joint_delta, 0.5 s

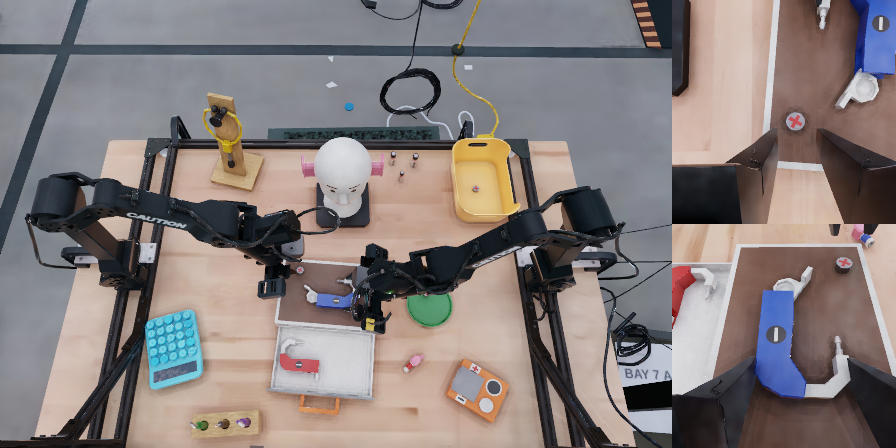R joints 9 102 46 10 9 10, -41 -33 59, 5 71 -71, 100 -7 -1, 64. L joints 3 94 56 -27 1 2, 14 94 83, 0 -42 -91, -100 0 1, 27. Camera -308 -17 1031, 40 2 -91, 1 -100 -1

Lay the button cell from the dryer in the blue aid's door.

R500500500500500500459 L496536495542498496501
